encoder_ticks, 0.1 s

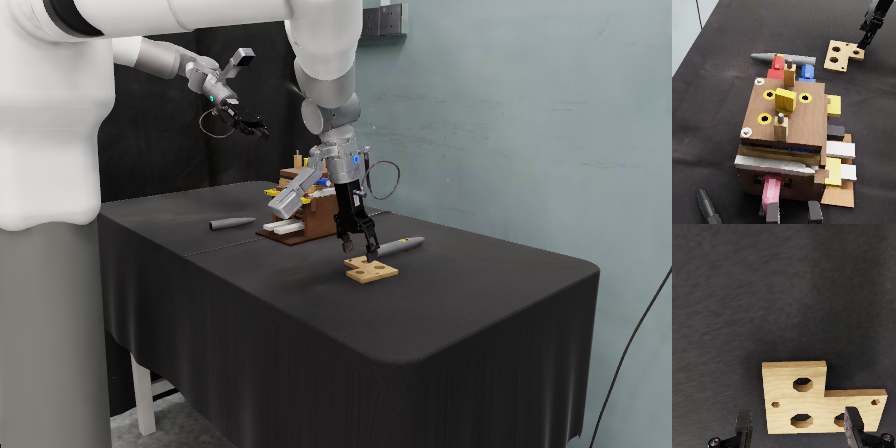R joints 97 53 -122 -100 -34 -25 50, 427 -260 57, 22 -2 -98, 8 100 0, 63. L joints -99 53 119 -67 -71 -5 -61, 518 206 218, 16 -82 -55, -98 -21 2, 20. Camera -209 -975 360, 61 75 -26, 77 -63 -1
3146,2651,660,909,1662,1761,2618,63,918,2654,3406,1288,1235,1993,1351,20

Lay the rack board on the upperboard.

3119,2633,655,939,1647,1772,2592,64,918,2654,3406,1288,1235,1993,1351,20
